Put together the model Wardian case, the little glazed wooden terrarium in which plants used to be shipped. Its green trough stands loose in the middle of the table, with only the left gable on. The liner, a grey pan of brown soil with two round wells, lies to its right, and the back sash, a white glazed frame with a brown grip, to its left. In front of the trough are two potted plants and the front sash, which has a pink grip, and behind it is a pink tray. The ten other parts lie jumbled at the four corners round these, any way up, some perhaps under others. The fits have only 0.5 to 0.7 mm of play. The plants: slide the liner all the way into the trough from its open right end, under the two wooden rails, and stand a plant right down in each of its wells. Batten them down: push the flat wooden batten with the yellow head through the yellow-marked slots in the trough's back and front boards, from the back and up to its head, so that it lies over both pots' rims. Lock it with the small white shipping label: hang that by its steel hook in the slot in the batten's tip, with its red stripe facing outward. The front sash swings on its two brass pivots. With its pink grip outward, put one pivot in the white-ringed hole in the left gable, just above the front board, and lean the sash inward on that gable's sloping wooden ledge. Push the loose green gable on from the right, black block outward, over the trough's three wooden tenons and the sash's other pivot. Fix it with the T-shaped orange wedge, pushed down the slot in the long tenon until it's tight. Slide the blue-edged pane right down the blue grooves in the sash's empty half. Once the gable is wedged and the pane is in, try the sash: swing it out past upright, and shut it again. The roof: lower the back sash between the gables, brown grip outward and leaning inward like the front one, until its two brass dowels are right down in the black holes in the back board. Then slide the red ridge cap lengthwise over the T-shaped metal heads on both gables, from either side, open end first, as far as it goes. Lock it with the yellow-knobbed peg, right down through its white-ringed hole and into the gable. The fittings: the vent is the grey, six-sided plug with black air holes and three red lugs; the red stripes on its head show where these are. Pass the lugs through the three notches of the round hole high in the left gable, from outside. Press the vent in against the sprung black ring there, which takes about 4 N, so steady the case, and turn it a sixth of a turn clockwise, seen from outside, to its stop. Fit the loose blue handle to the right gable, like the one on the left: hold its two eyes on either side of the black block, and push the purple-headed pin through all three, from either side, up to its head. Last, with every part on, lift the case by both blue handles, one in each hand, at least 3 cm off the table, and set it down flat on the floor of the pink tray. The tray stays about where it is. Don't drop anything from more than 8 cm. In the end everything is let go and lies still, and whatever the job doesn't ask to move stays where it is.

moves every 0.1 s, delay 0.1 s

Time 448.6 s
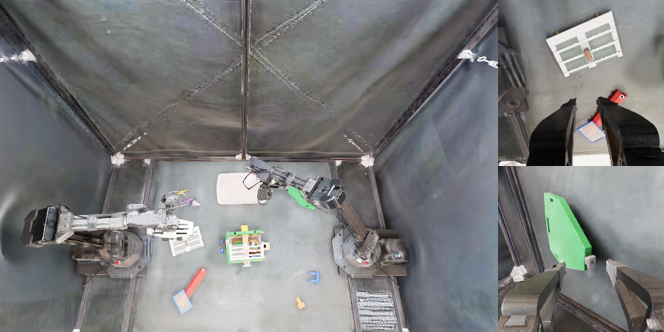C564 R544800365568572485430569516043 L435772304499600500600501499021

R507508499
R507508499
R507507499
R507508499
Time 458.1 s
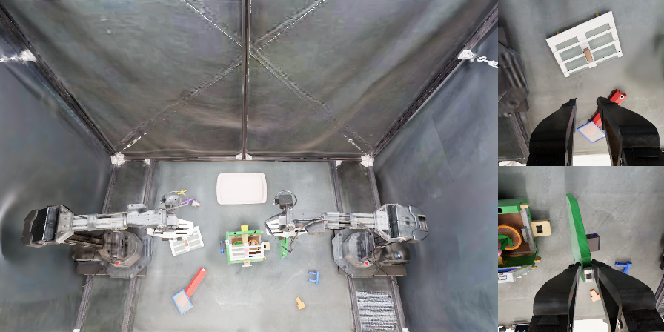C564 R537776308509600499600491503009 L435772304499600500600501499021

R484508496
R484507496
R484508496
R484508496
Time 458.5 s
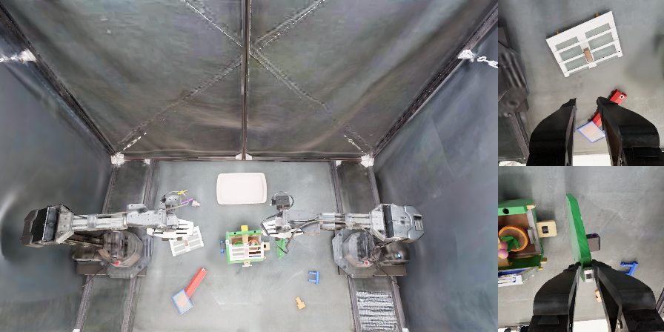C564 R534777307510600499600490502009 L435772304499600500600501499021

R484508496
R486507497
R490507496
R492506496
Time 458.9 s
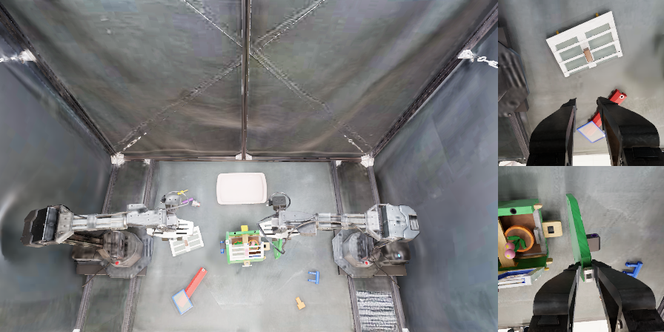C564 R531777307510600499600490502009 L435772304499600500600501499021

R492505496
R492505497
R493506497
R495504497
R497502498
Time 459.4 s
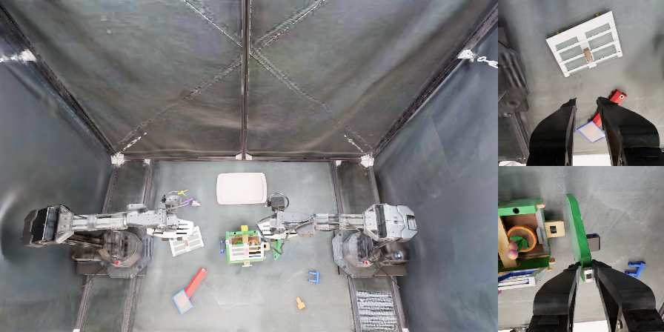C564 R530778307510600499600490501009 L435772304499600500600501499021

R498501499
hold
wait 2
R497501499500501501492
R495501499
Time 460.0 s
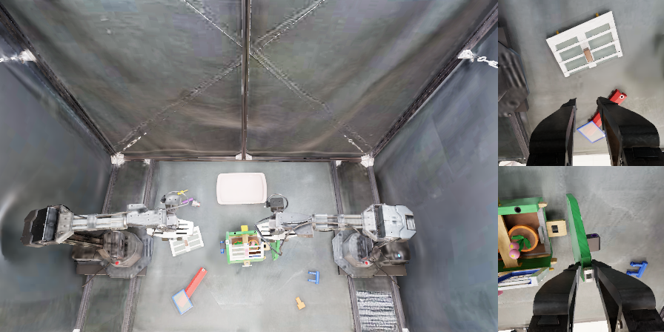C564 R529779306510600499600491501009 L435772304499600500600501499021

R494500499
R493500499
R496500499
hold
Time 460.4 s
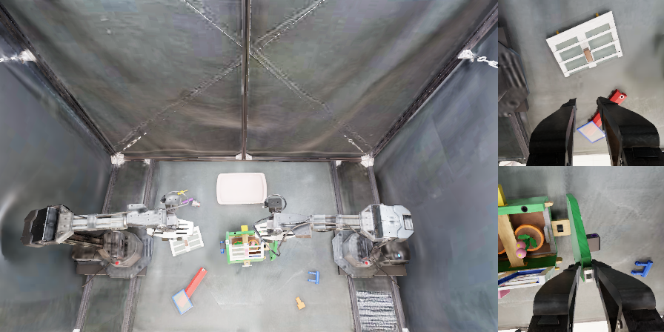C564 R527779306509600499600491500009 L435772304499600500600501499021

hold
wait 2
R497500501
R494500500
R495501500
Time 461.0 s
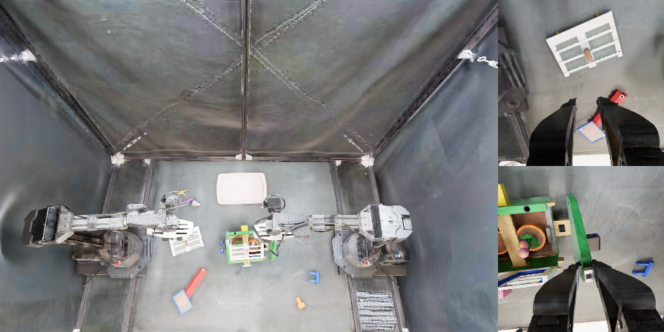C564 R526779306509600498600491500009 L435772304499600500600501499021

R497500500
hold
hold
hold
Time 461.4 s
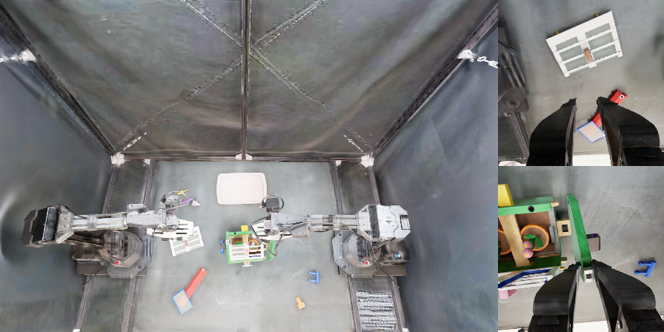C564 R525779306509600498600491500009 L435772304499600500600501499021

R500500500501500500514
R500500500501500500511
R500500500501500500508
hold
hold
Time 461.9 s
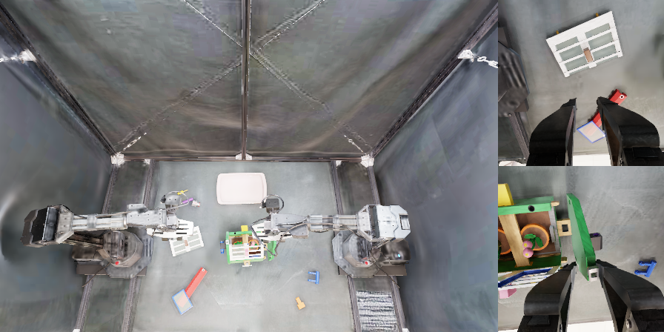C564 R525779306509600499600491500019 L435772304499600500600501499021

hold
R499490500 L505503500501505499500
R499480500 L509506501501510497500
R498477504501499502500 L514509500502516495500
R497478509502498503500 L517512500502520495500
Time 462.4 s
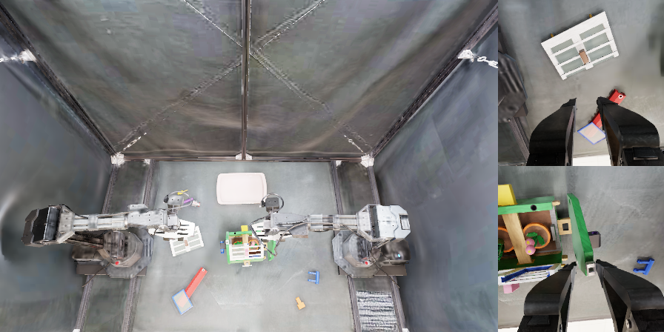C564 R525776306509600499600491500019 L437773305501600501600499492021

R496484514504497505500 L518513499503522494500
R497490518505497506500 L518513499503522494500
R497495520505497507500 L518512498504522494500
R498498522505497507500 L518512498504522495500
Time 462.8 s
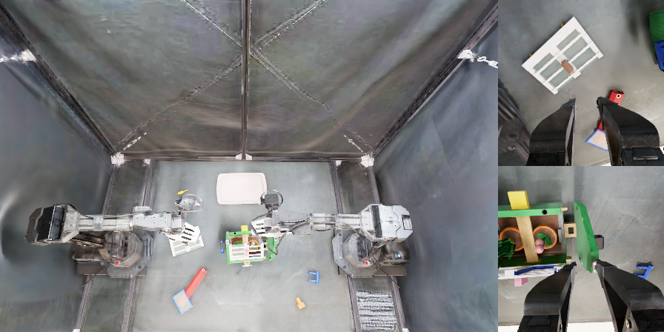C564 R523772310503600505600497504019 L444777305510599504592492463021

R499503525507496507500 L518512497504522494507
R500504528508495507500 L518512498504522494507
R501507534510492508507 L517511498505521494509
R500509539512490510507 L518511496505521494506
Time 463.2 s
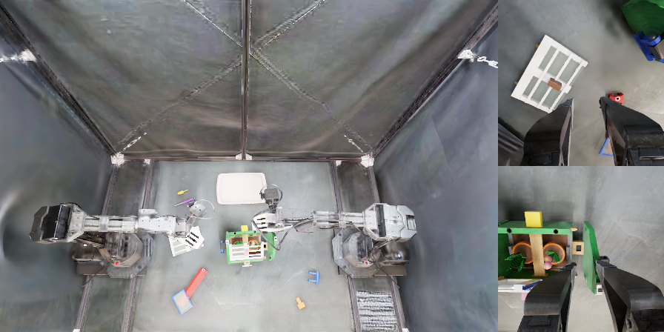C564 R521773317495599512599504510020 L449781304517598505581489442028

R501511541514488510506 L517510495505522495508
R502511540515486510500 L518510496506522494506
R504511536515485510500 L518510496506521494509
R505512533515485509500 L519509495506522494507
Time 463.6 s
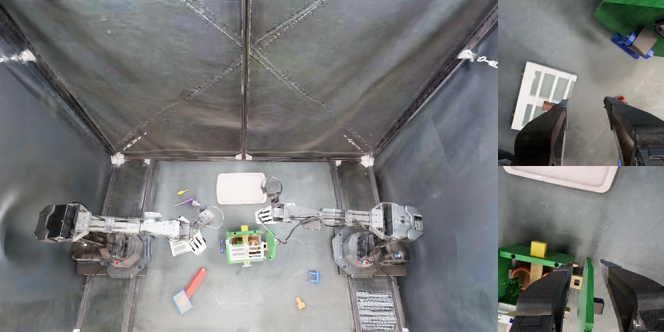C564 R520777329480594526596513526027 L455785304525597506562489422038

R506512528514484508505 L519509495506522494511
R507512524514483507505 L519509495506521494508
R508513518513482506505 L518508495506519494511
R508514513512481506500 L517508495506518494508
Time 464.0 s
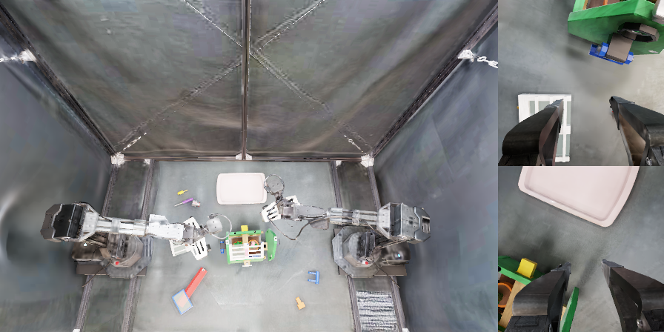C564 R521782338463585537585516550033 L461789303534594506536493407053

R509514508511480506500 L516507495506516495509
R510515503510480505500 L516506495505515495505
R512517497509480505505 L516505495505513496500
R513518492508479504505 L517504496504512496500
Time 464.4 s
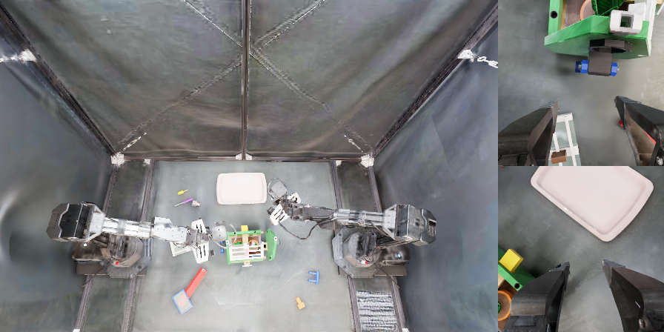C564 R523786340450578537571513569035 L465791302538592506520498402061

R514520487507479504505 L521504497503509496500
R514519484506479505500 L527502498502507496500
R516520480506479505500 L529502499501504497500
R518519478506479505500 L531501500500502497500
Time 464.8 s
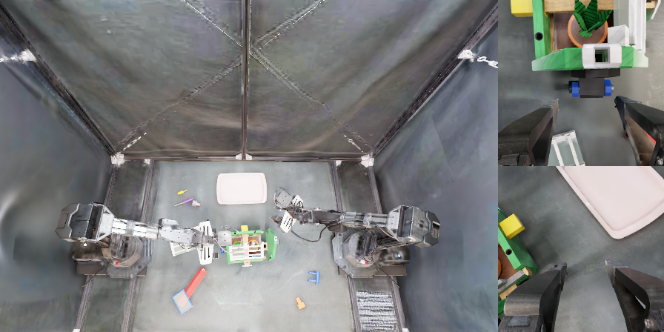C564 R527793334435571527546509588040 L472795301540591505508502400061

R520519475506480506500 L523497501500500497500
R521519472505481507500 L513495500
R521517468503482508500 L507494500
R521517466502482508500 L506494500
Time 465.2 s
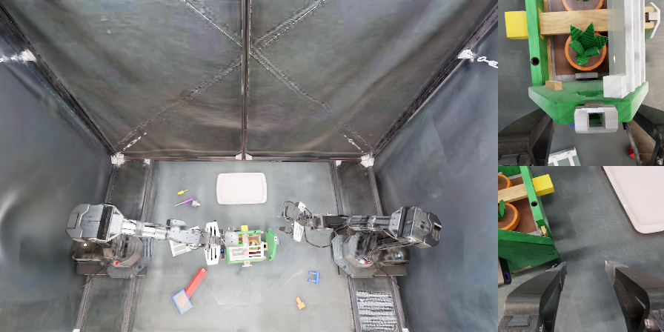C564 R532798324424563514521503598040 L476796301540591505507503400061

R517515475500488505500 L506494500
R513513473500489506500 L506494500
R510513469500488507500 L505495500
R508511474499491506500 L502497500
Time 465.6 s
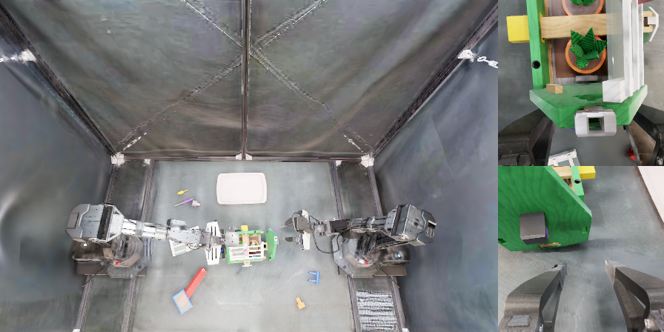C564 R535801316418556503505501600040 L477796301541591505507503400061

R499512479499494504500 L502497500
R493513485500496503500 L501498500
R491514487500497502500 L501498500
R489510492 L501498500
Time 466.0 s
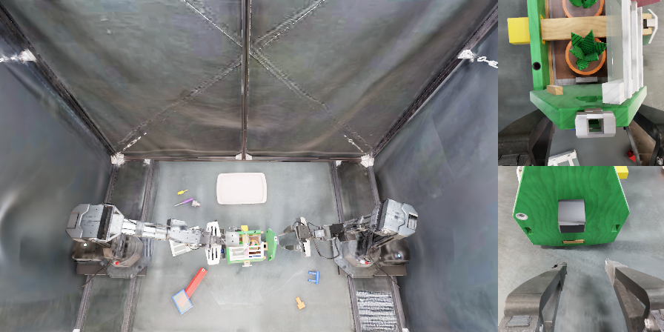C564 R534805308414551496495501600040 L477796301542591505508502400061

R493507495500500501500
R495507497
R496507498 L501498500
R496507499
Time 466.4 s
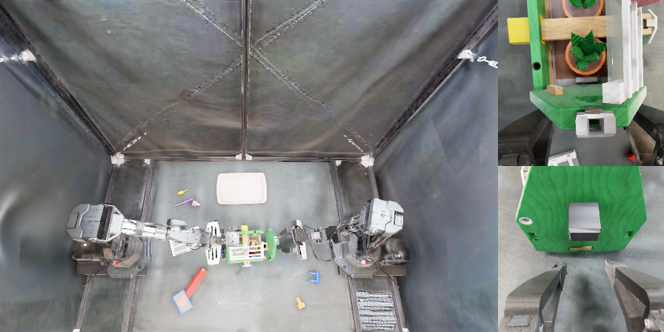C564 R530807306414550495494500600040 L477795301542591505508502400061

R496506498
R496507498
R497506497
R500505498
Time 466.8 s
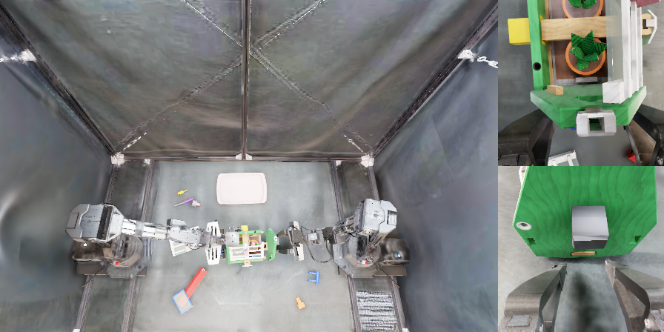C564 R528808306414550495494501600040 L477795301542591505508502400061

R501503500
R503503500
R502502501
R503502501
R503502501
R503502500
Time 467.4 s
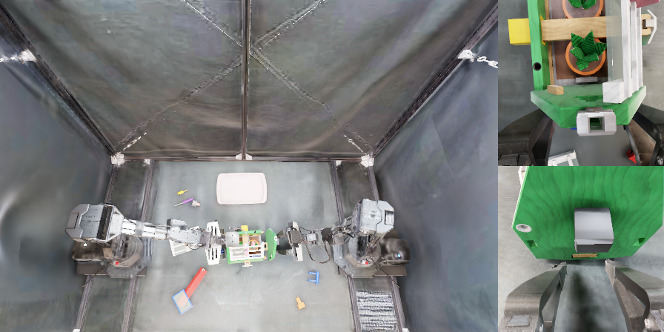C564 R527809305413550495494500600040 L478795301542591505508502400061

R503502500
R503502499
R503501500
R502501500
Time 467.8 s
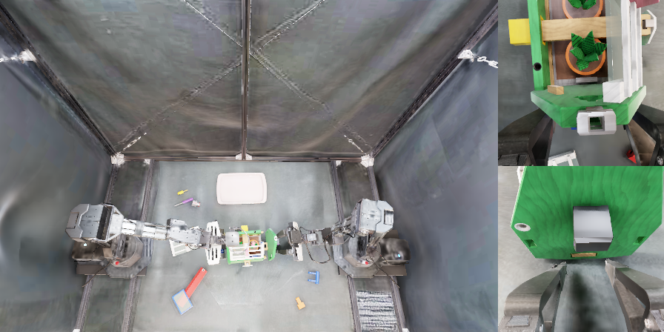C564 R527809305413550495495500600040 L478795301542591505508502400061

R502501500
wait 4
R495500500500499500500
R490500500
R485500500
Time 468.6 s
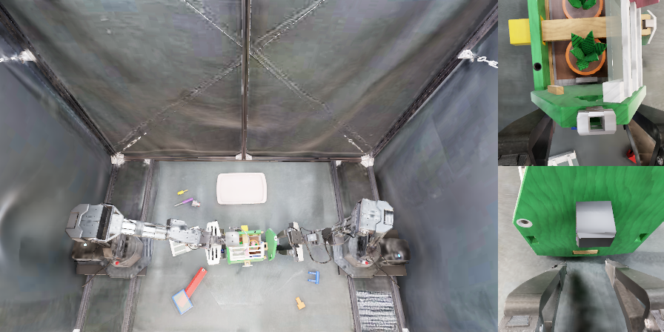C564 R528810305414551495494500600040 L478795301542591505508502400061

R483500500
R483499498
R482499498
R480498497
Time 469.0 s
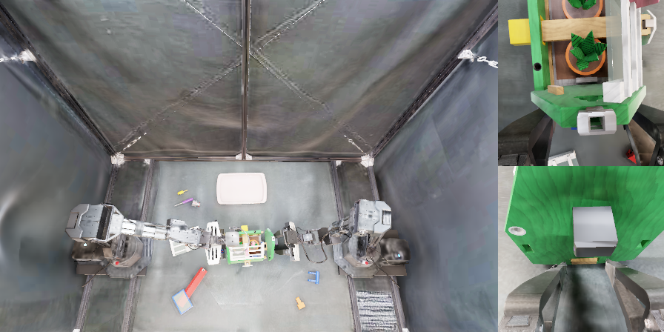C564 R524810305414551495494500600040 L478795301542591505508502400061

R481499498
R486499498
R490498498
R499493499
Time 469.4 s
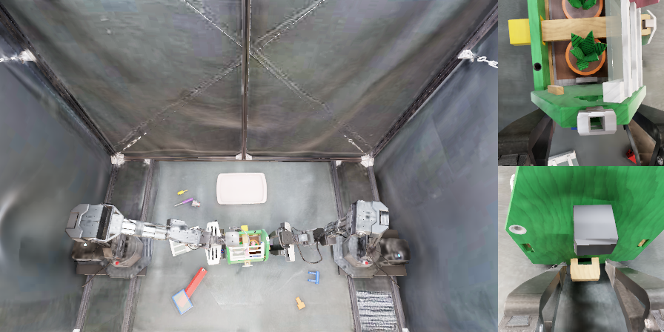C564 R519810305414551495494500600040 L478795301542591505508502400061

R504489500
R504477501
R502467501
R496472502
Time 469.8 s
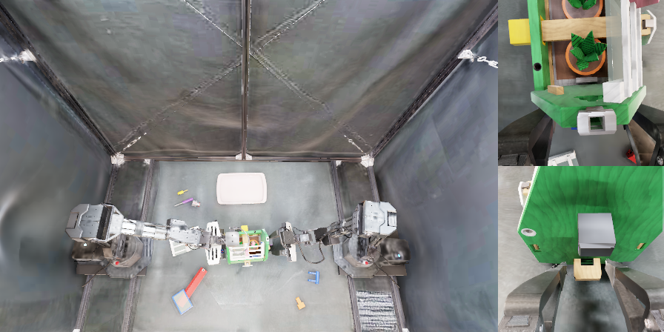C564 R521804304414551494493501600040 L478795301542591505508502400061

R493484502
R491492501
R489492501
R491492500
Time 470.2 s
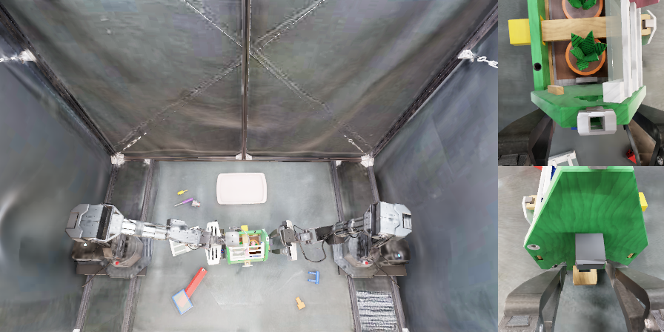C564 R520802305415552494494500600040 L478795301542591505508502400061

R493493499
R493493499
R493492499
R493493499
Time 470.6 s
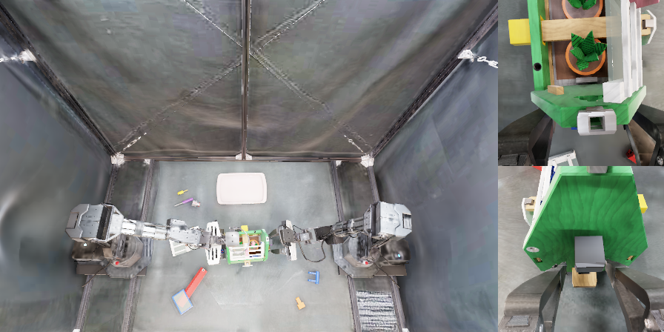C564 R520802305415552494494500600040 L478795301542591505508502400061

R495494500
R496495499
R496496500
R496496499
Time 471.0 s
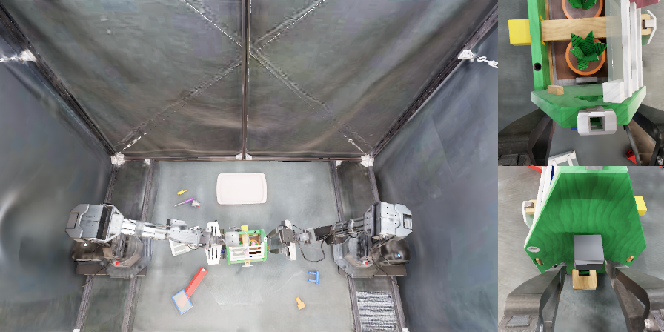C564 R519801305415552494494501600040 L478795301542591505508502400061

R496496499
R496496500
R497496499
R496496499
R497496499
R496496499
R496496499
R496496499
R496496499
R496496500
R506493501 L492498499
R515490501 L483496498
R523485502 L475493498
R530486504499500500500 L469495498
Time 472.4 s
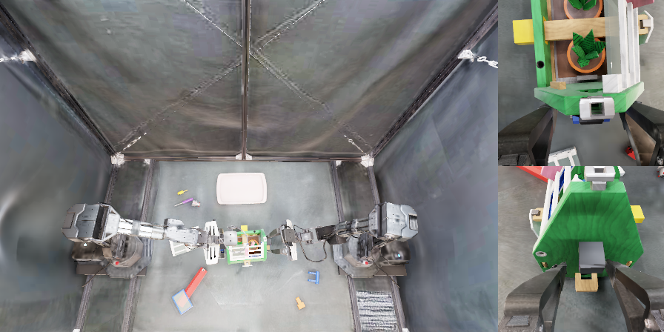C564 R520797304413549493492500600040 L476793301544590505508502400061

R531483505499500499500 L466495498
R529482505499500499500 L465495499500500503500
R520478505501502499500 L461492501500500504500
R511474506503504500500 L457491503500501505500
